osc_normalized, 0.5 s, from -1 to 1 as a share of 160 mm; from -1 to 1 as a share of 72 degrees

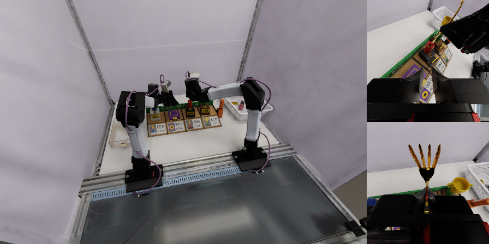R 430 -45 224, 97 -15 -20, -15 -99 0, 5. L 394 66 174, 47 -84 -27, -77 -54 35, 22. Camera -432 176 756, 72 -14 -68, -19 -98 0

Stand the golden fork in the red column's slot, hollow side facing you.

[0.002, 0.002, -0.132, 0.000, 0.000, 0.000, 1.00, -0.001, 0.000, -0.002, 0.001, 0.002, 0.000, 0.50]
